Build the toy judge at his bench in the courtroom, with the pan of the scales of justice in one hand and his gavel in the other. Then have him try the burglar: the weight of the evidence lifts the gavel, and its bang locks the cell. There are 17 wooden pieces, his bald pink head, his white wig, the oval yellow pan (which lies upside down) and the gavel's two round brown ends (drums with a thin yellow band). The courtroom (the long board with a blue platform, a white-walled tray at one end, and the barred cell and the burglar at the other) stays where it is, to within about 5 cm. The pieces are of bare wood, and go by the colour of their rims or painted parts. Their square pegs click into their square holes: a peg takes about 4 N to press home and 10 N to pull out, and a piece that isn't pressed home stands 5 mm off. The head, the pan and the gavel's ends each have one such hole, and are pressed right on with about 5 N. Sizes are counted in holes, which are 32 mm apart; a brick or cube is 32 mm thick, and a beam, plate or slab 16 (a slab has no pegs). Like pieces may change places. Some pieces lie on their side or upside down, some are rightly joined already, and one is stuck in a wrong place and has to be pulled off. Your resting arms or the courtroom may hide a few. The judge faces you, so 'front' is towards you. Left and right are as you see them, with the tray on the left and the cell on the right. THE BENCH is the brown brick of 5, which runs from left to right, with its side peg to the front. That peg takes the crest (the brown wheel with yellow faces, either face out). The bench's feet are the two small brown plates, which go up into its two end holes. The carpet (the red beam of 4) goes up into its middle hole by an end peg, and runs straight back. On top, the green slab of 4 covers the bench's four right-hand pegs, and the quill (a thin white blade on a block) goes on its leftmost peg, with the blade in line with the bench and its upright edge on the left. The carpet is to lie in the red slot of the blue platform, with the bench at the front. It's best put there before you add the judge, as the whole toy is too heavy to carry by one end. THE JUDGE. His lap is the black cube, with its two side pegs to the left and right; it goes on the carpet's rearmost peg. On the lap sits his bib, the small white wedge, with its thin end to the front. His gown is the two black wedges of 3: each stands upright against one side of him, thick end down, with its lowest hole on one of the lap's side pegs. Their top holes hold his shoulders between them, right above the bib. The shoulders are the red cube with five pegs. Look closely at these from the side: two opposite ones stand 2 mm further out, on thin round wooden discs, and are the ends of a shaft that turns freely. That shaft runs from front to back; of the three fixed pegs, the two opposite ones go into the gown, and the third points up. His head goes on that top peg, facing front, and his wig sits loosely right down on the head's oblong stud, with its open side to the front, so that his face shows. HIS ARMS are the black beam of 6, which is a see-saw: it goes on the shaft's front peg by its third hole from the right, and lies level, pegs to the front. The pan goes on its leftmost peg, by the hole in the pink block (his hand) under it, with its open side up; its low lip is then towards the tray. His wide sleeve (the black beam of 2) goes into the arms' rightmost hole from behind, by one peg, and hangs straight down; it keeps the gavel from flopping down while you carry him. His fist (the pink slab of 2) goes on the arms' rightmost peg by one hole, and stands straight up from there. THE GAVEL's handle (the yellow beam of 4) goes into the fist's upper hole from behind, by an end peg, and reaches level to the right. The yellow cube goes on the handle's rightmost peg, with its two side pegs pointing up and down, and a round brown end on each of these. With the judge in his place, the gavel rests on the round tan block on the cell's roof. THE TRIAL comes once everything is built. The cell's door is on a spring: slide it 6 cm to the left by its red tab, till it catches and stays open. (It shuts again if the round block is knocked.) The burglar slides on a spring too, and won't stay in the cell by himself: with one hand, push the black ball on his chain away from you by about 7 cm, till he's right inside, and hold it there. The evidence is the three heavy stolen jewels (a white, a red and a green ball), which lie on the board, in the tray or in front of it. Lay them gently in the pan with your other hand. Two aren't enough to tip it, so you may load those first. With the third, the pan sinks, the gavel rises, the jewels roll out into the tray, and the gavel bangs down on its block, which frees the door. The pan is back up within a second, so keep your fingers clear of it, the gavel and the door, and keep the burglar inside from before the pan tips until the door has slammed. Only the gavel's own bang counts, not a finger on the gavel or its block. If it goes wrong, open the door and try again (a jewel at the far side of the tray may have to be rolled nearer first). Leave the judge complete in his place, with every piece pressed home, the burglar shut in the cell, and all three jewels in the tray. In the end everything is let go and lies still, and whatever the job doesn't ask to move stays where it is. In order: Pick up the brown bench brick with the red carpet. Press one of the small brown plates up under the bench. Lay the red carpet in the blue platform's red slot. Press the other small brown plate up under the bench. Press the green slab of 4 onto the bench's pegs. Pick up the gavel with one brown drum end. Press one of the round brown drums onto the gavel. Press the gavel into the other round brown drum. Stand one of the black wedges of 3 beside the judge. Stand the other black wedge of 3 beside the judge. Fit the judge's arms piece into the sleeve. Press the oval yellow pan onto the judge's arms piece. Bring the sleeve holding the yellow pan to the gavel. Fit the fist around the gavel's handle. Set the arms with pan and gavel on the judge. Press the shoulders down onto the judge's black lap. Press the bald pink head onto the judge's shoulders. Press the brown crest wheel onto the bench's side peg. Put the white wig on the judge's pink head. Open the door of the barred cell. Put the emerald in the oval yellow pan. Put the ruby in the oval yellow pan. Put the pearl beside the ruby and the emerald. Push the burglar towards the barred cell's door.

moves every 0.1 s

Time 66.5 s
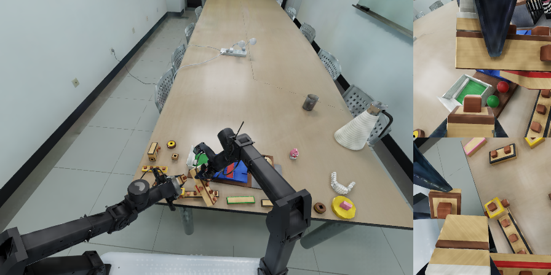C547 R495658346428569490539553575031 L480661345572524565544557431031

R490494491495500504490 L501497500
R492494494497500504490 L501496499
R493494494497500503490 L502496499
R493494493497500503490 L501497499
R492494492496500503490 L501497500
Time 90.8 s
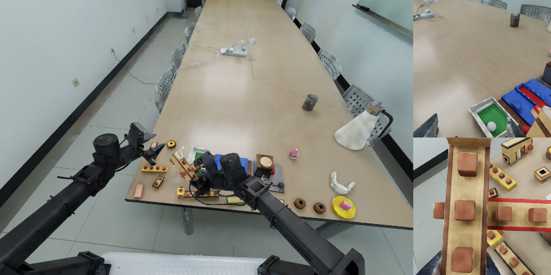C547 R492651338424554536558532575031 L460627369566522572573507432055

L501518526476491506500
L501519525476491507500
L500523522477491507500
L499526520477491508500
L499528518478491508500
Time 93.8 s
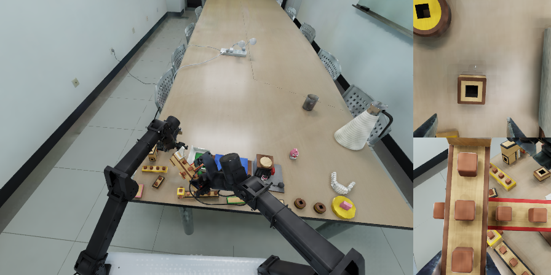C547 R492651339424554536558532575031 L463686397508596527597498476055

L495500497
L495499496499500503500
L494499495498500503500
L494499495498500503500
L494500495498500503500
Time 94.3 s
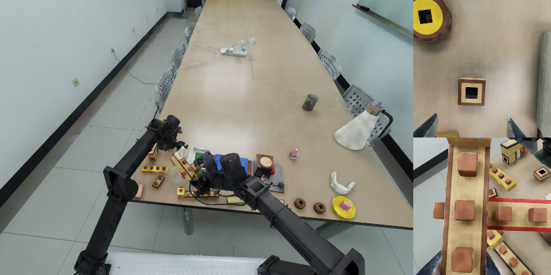C547 R492651339424554536558532575031 L463685398509595529597498476055

L494504494497500503500
L494504494497500503500
L494503494497500503500
L495502495498500503500
L495502495498500503500
L495502495498500503500
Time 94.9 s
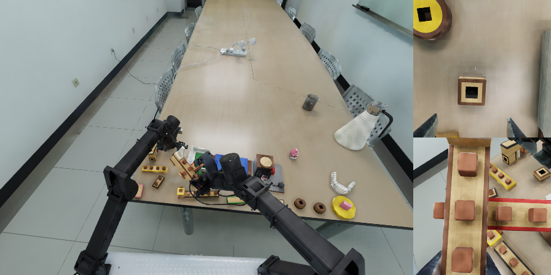C547 R492651339424554536558532575031 L463685398508596528597498476055

L494502495498500503500
L494502495498500503500
L495500495498500503500
L495499496498500503500
L494500495498500503500
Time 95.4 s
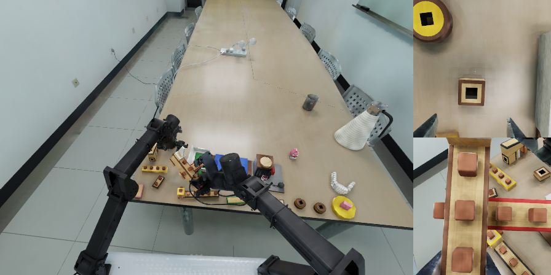C547 R492651339424554536558532575031 L463684398509595529597498476055

L493506493496500503500
L494506494497500503500
L495502495498501503500
L495501495498501503500
L495499495498501503500
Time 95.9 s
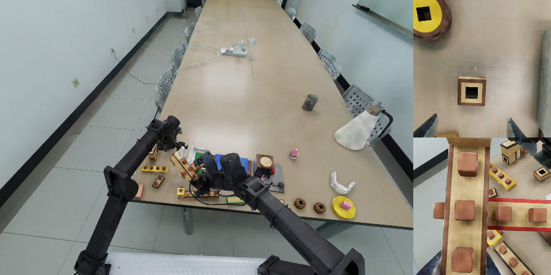C547 R492651339424554536558532575031 L463685398509596528597498476055

L495500495498500503500
L495503494497500503500
L494506494497500503500
L494506494497500503500
L495504495497501503500
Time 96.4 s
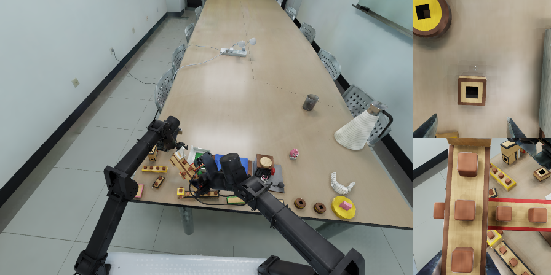C547 R492651339424554536558532575031 L463686398508596528597498477055

L495499496
L495502494498501503500
L495506493496500503500
L495503495498500503500
L495501495498501503500
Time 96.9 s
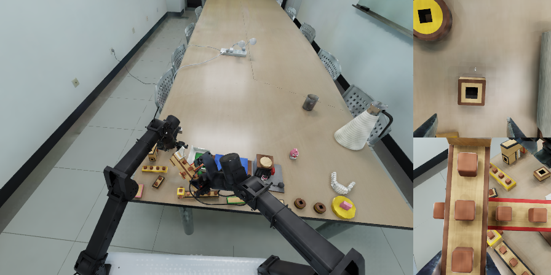C547 R492651339424554536558532575031 L463685398509596528597498477055

L495503494497501503500
L495501495498500503500
L494505494497500503500
L494506494497500503500
L495503495498501503500
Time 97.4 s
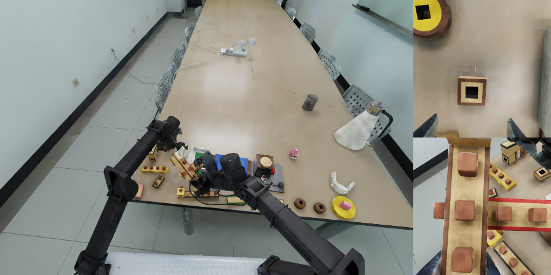C547 R492651339424554536558532575031 L463686397508596527597498477055

L495499495498501503500
L495498495
L495501495498500503500
L494506494497500503500
L495515496497500503500
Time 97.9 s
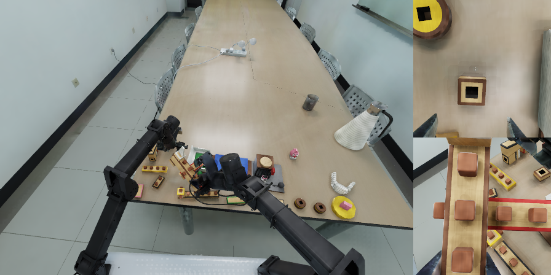C547 R492651339424554536558532575031 L463686397508596527597498477055

L496519500498501503500
L497512500
L496512500
L496516499498500503500
L496514500498500503500
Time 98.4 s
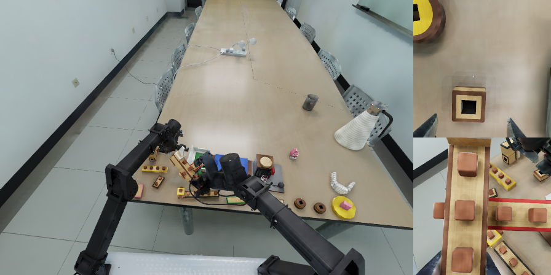C547 R492651339424554536558532575031 L464692399508596528597498477055

L495513500498500503500
L495514498497501503500
L495513498498501503500
L494513497497500503500
L494512497497500503500
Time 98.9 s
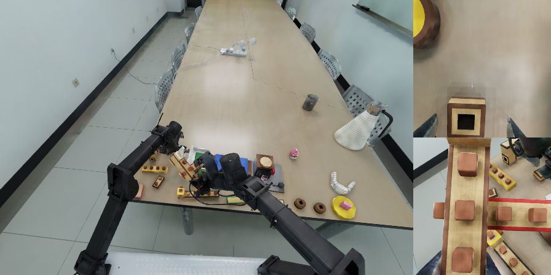C547 R492651339424554536558532575031 L464696400508596528597498477055

L495511498498500503500
L495509498498501503500
L494509497497501503500
L494508496497501503500
L494506495497500503500
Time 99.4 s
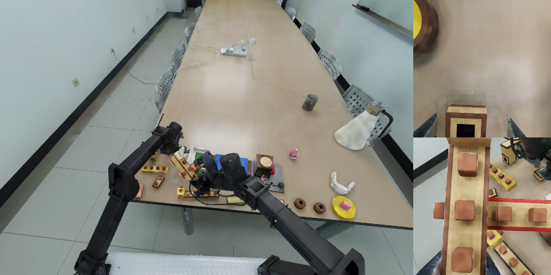C547 R492651339424554536558532575031 L464698401508596528597498477055

L494505495497501503500
L494505494497501503500
L494505494497501503500
L494505494497501503500
L495503495498501503500
L495503495498501503500
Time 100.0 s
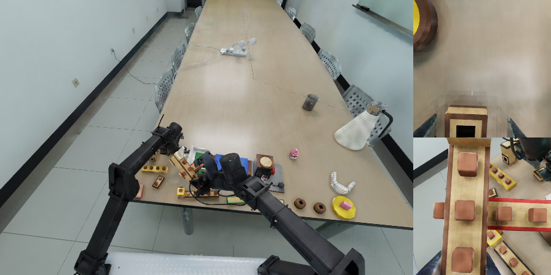C547 R492651339424554536558532575031 L464699401508596528597498477055

L495503495498500503500
L495502495498500503500
L494501495498501503500
L494501496498501503500
L495501495498501503500
L495501495498501503500
L494502495498501503500
L494502495498500503500
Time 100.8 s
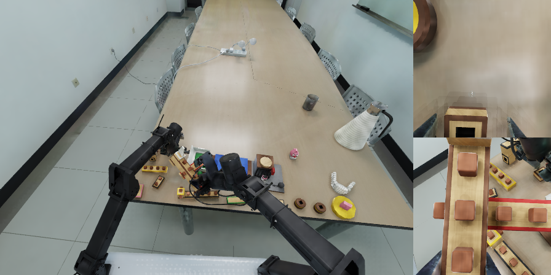C547 R492651339424554536558532575031 L464699401508596528597498477055

L495501495498500503500
L495500495498501503500
L494500495498501503500
L494501495498501503500
L494501495498500503500
L494501495498501503500
L495501495498501503500
L495500495498501503500
L495500495498500503500
L494500495498500503500
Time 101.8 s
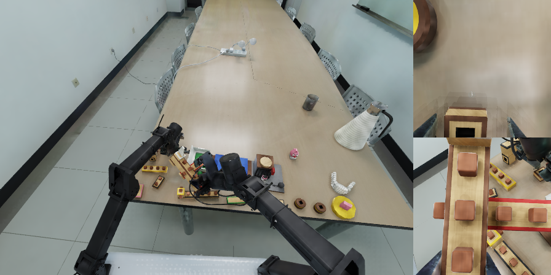C547 R492651339424554536558532575031 L464699401508596528597498477055

L494502495497501503460
L494502495497501503460
L494503494497501503460
L494506493497501503470
L494506493497500503470
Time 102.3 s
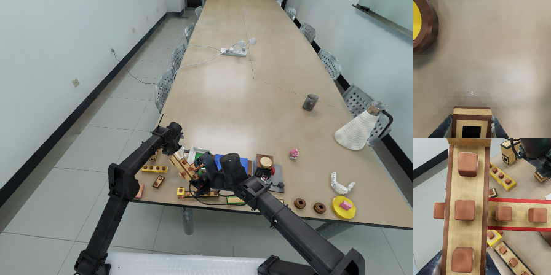C547 R492651339424554536558532575031 L464698401509595529597498477031

L494505494497500503470
L494505494497501503490
L494505494497501503490
L494505494497501503490
L494505494497501503490
L494505494497500503490
L494505494497500503490
L494505494497501503490
L494505494497501503490
L494505494497501503490
L494505494497501503490
L494505494497501503490
L494505494497500503490
L494505494497500503490
L494505494497501503490
L494505494497501503490
L494505494496501503490
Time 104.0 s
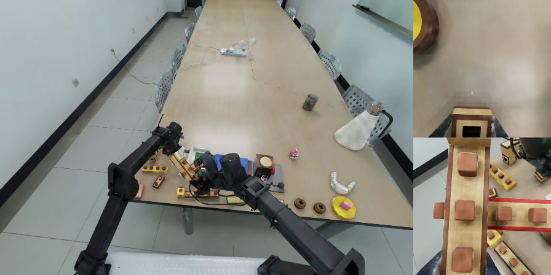C547 R492651339424554536558532575031 L464698401509595529597498477031

L494505494496500503490
L494505493496500503490
L494505493497501503490
L494505494497501503490
L495505494497501503490
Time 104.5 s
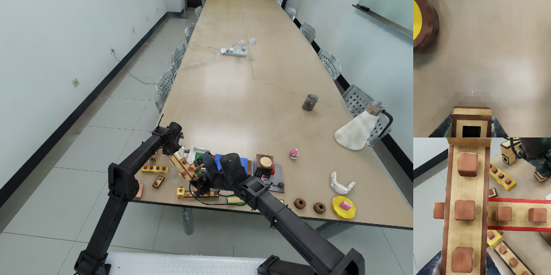C547 R492651339424554536558532575031 L464698401509595529597498477031

L495505494497501503490
L494505494497501503490
L494505494497500503490
L495505494497501503490
R497500506499504503490 L495505494497501503490
R495500511498507506490 L494505494497501503490
R493499517497511510490 L495505494497501503490
R491499520496513512490 L495505494497501503490
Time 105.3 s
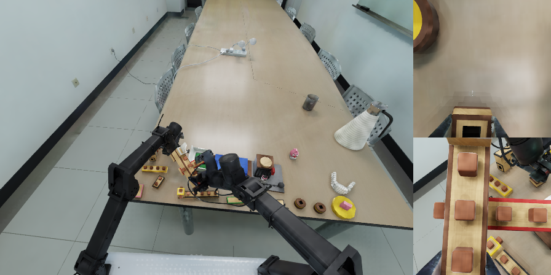C547 R491651343424549542562539568031 L464698401509595529597498477031

R490496522496514515490 L494505494497500503490
R491495522496514517490 L494505494497500503490
R492493520495514519490 L495505494497501503490
R493492518495513519490 L495505494497501503490
R494490517495512520490 L495496494497501503490
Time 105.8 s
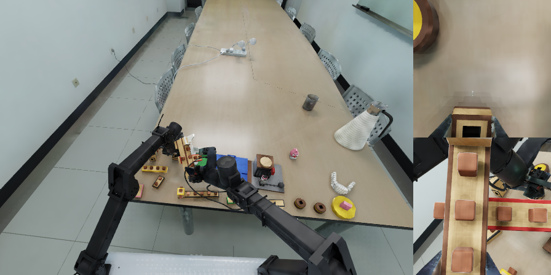C547 R487649351423533555562560551031 L464697401509595529597498477031

R495490516496512520490 L495486494497501503490
R496489513496511521490 L496475490496500499490
R498488511495510521490 L498472485494500496490
R499488510495508521490 L501471481492501490490
R500488508496507521490 L502473476491501487490
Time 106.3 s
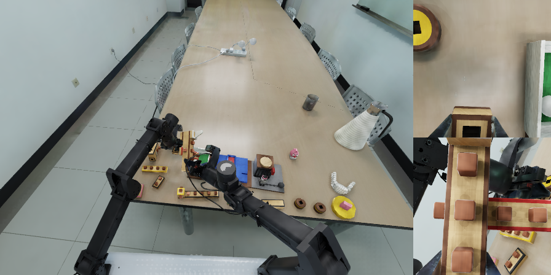C547 R486645356425514565546581536031 L466683399519594527596488476031

R500491505498505515490 L501483480492500490490
R501491504498505515490 L503476481495500489490
R502490504497505517490 L506470481495501486490
R503492504497504514490 L505475484496501488490
R504491503497503514490 L503475481495501488490
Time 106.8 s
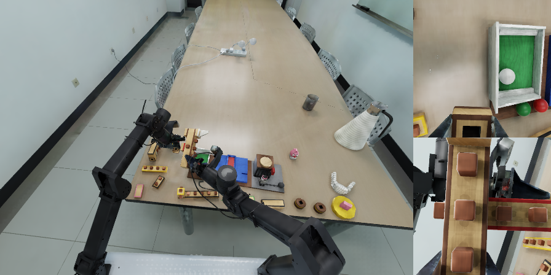C547 R486642358427501569529591530031 L468672393538590522592467478031

R504491501497503516490 L503473478494501487490
R504493501498503514490 L503474480495501488490
R504492501498503515490 L503472480496501487490
R505490500498502517490 L504472477495502486490
R505492499497502515490 L503473479495502487490
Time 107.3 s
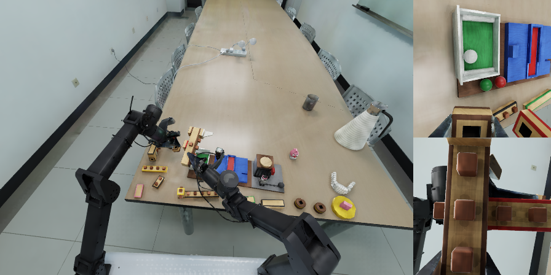C547 R487639358431488571508597524031 L471658385557580517582447479031

R506491498497502515490 L502472477495502487490
R506491498498501516490 L502472474495502487490
R506492498498501515490 L502473476495502487490
R507493497498500515490 L502471476496503486490
R507492496498500515490 L501472474495503486490
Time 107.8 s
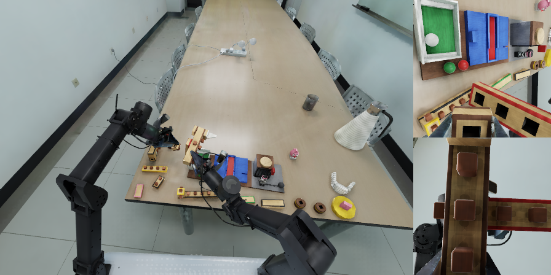C547 R490635357436476573486597520031 L472645376573567512568430480031

R507493496498500514490 L501472473495503487490
R506493496498500513490 L501470472496504487490
R506495496499500512490 L501471471495504486490
R506496497499499510490 L500473472495504486490
R506497497499499509490 L500473471495505486490
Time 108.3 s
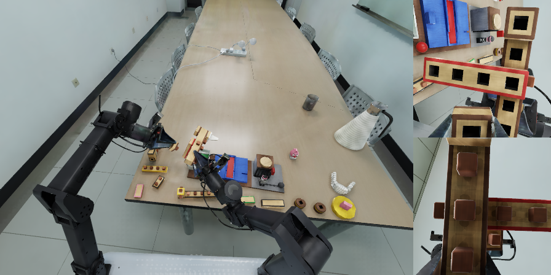C547 R492632355440466573469593518031 L473631364586550507551416481031

R505497497499500507490 L500475471495505488490
R504499498499500506490 L500479474496504489490
R503500499499500504490 L500488483497503493490
L506497489497502496490
L510504490497501498490
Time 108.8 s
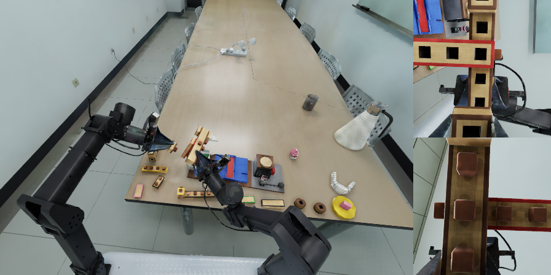C547 R493631354442463572463591516031 L474624357592540502539410481031

L512505491
L510503492
L506504495
L504505496
L505506497
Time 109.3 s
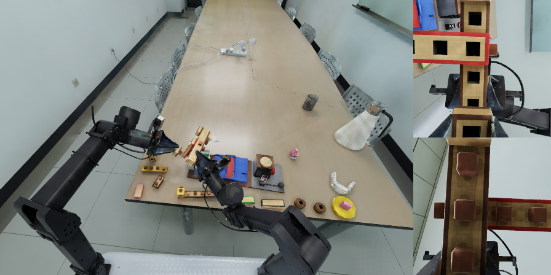C547 R493632354442463573462591516031 L478625354593538502538409482031

L505506497
L506506496
L504506496
L502505497
L500504499
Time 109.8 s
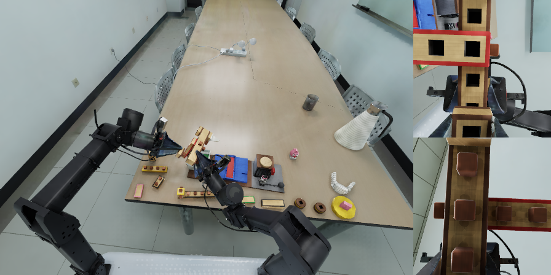C547 R493632354442463573462591516031 L480626354593538502538409482031

L499503499
L499503498
L499503498
L499503499
L499503499
L499503498
L499503498
L499503499
L499503498
L499503498
L499503499
L499503499
L499503498
L499503498
L499503498
L499503499
L499503499
L499503498
L499503498
L499503498
L499503498
L499503498
L499502499
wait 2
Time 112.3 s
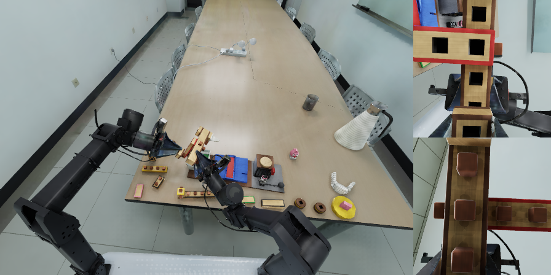C547 R493632354442463573462591516031 L480627353592539501539409483031

hold
hold
L504502500500500498490
L507503500
L507502500500499497490
L504499500
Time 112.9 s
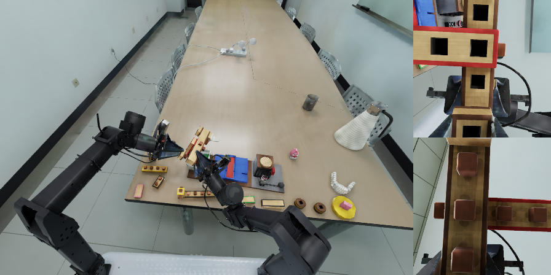C547 R493632354442463573462591516031 L482628353593537502537409483031

L502498501
hold
L501500500
L502501500
L503501500
